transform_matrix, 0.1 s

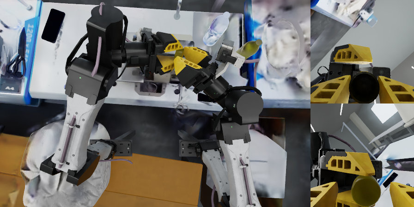R 310 -74 739, 64 75 18, 64 -39 -66, 57. L 318 -57 735, 13 -95 -30, 68 -13 72, 30. Camera 161 -9 1166, 7 1 -100, 0 -100 -1
right matrix: 0.425 0.640 0.640 0.310 -0.535 -0.392 0.748 -0.074 0.730 -0.660 0.176 0.739; gripper: 0.057
left matrix: 0.718 0.683 0.135 0.318 0.299 -0.128 -0.946 -0.057 -0.629 0.719 -0.296 0.735; gripper: 0.030

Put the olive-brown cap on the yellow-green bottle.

right matrix: 0.426 0.638 0.641 0.310 -0.536 -0.393 0.747 -0.074 0.729 -0.662 0.175 0.738; gripper: 0.052
left gripper: 0.000
